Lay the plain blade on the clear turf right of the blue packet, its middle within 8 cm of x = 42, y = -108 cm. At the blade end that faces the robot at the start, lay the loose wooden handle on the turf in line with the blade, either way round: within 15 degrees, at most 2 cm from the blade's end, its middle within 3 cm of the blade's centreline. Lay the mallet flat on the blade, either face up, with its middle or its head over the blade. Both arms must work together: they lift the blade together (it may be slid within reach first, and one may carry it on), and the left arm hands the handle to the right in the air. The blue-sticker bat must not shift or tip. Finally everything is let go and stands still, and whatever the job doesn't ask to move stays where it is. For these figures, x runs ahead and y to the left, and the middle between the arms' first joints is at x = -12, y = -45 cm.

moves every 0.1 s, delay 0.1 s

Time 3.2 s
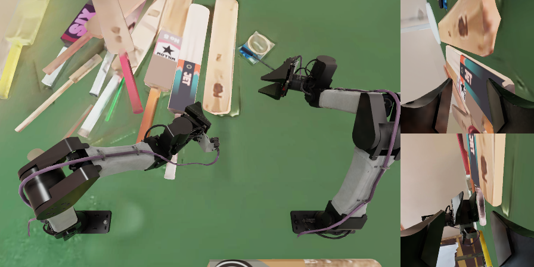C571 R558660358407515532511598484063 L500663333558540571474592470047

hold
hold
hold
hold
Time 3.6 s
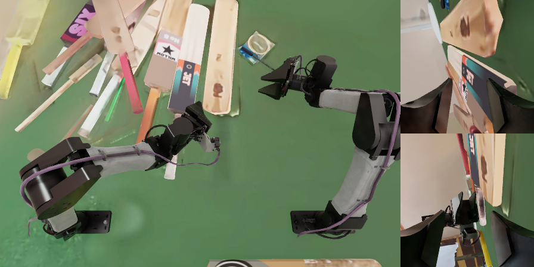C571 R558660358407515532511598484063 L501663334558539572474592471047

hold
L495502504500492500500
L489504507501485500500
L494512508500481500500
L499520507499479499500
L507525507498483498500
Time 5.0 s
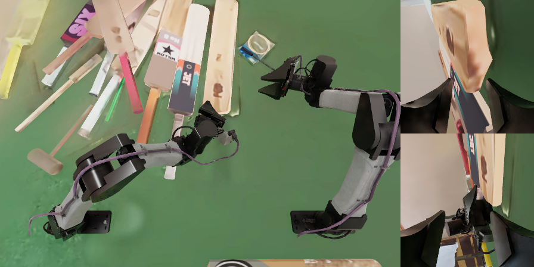C571 R558660358407515532511598484063 L510675342542535584482594470047

L516510510496522502500
L516511508496525502500
L516513506496526502500
L516513505497525502500
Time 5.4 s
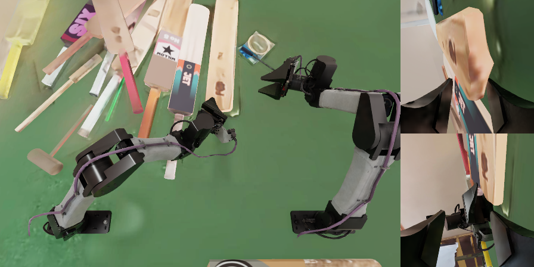C571 R558660358407515532511598484063 L514675345555536575477593472046

L517513504497524502500
L515512504497520502500
L511512504497516502500
L505512503497511502500
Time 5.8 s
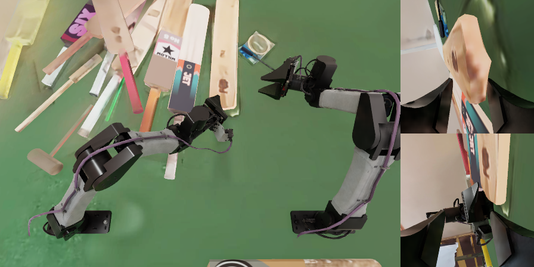C571 R558660358407515532511598484063 L519675347568536564472593477046

L501512502497507503500
L498512502496505503500
L497512502496504502500
L496512502496503502500
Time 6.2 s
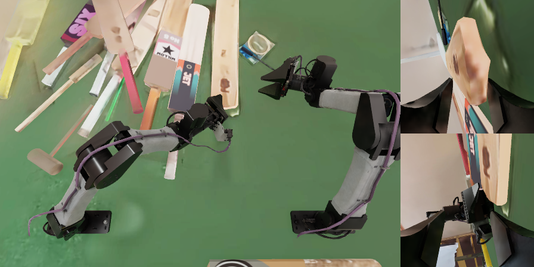C571 R558660358407516532511598484063 L521675347571536560471593479046

L496512501496502502500
L496512501496502502500
L496512501496502502500
L496512501497501502500
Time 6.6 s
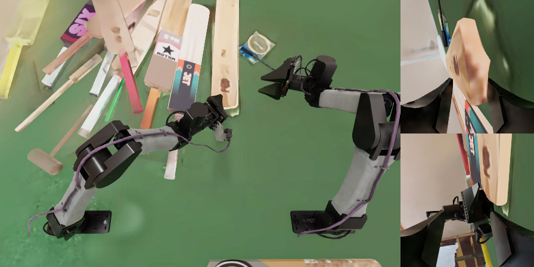C571 R558660358407516532511598484063 L521675348573536558471593480046

L495512500497500503500
L495511500497499503500
L495511500497499503500
L495511500497499503500
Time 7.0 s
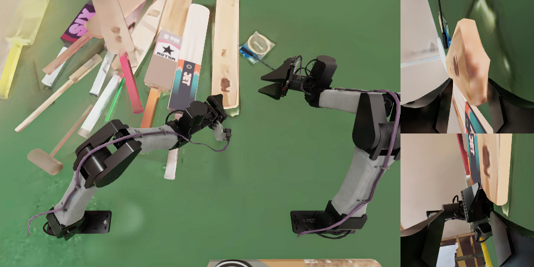C571 R558660358407516532511598484063 L521675348574536557470593480046

L495511499498499503500
L495511499498499503500
L495511499498499503500
L490510502498494503500
L485508504499490502500
L482508505498487502500
L478507505498483502500
L481509505498484503500
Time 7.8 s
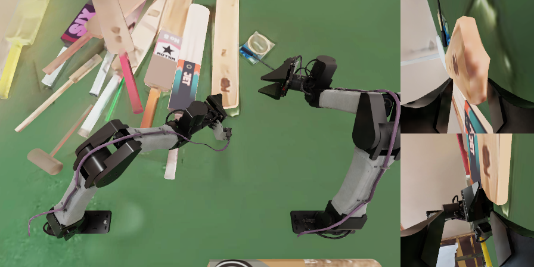C571 R558660358407516532511598484063 L520675349572536560471593478045

L488509503497488502500
L497509503497492501500
L504508504498494501500
L506508503498496501500
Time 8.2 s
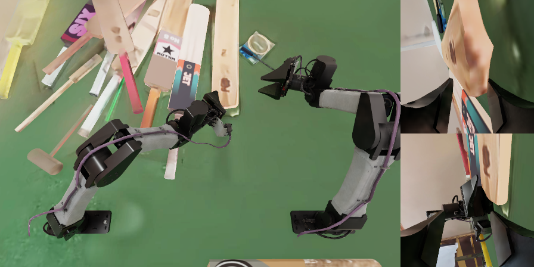C571 R558660358407516532511598484063 L517675352565536567473593476045

L505509499497498501500
L503510496497499501500
L502510495497499501500
L502510494497499501460
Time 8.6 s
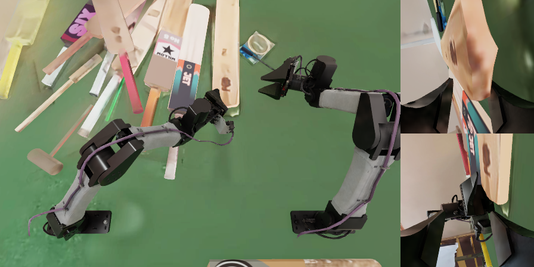C571 R558660358407516532511598484063 L518675354564537568473593475045

L502509494498499501460
L503504495499499499469
L503503495498499498469
L503504494497499499469
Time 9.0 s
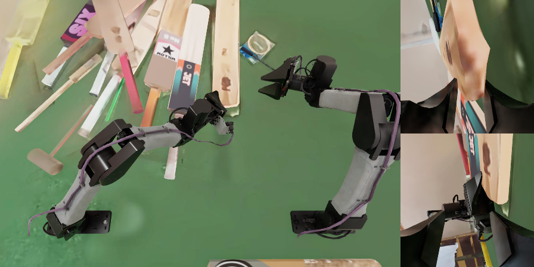C571 R558660358407516532511598484063 L518677354563538568471592475032

L503504494497499499490
L502504495498499498490
L501502498498498498490
L500503498498499498490
L500504497498499499490
L500503497498499498490
L500503498
L500503498
L500503498
L500502498
L500502498
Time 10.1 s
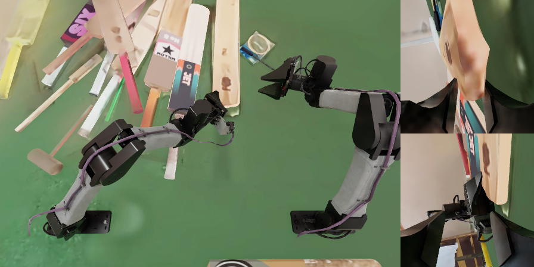C571 R558660358407516532511598484063 L518677354563537569473593475032

L500502498
L499502498
L499502498
L500502498
L500502498
L499502498
L499502499
L499502499
L499502499
L499502499
L499502499
L499502499
L500502499
